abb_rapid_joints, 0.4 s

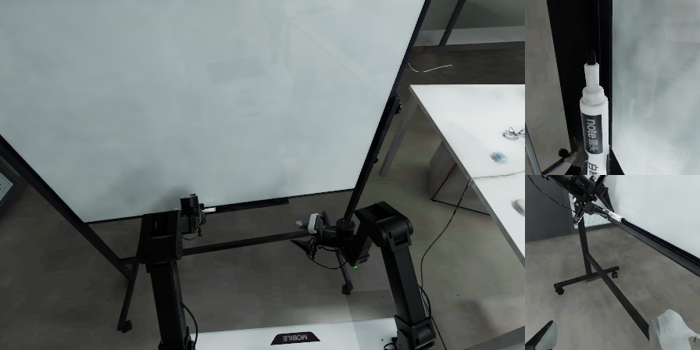R joints 15 136 46 77 -52 -10, 386 -55 -6, 37 92 -16, 93 -37 -2, 60. L joints 3 128 71 15 -2 -91, 543 326 -40, 72 6 -69, 69 6 72, 14. Camera -126 76 872, 68 -2 -73, -6 -100 -3
T_ROB_R: MoveAbsJ [14.6,135.8,46.2,76.6,-51.5,-10.1], vmax, fine, tool0;
T_ROB_R: g_MoveTo 60.0;
T_ROB_L: MoveAbsJ [3.0,128.0,71.5,14.6,-1.7,-90.6], vmax, fine, tool0;
T_ROB_L: g_MoveTo 14.1;

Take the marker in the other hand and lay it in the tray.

T_ROB_R: g_MoveTo 60.2;
T_ROB_L: MoveAbsJ [2.9,129.8,73.2,15.2,-1.8,-90.8], vmax, fine, tool0;
T_ROB_L: g_MoveTo 0.0;
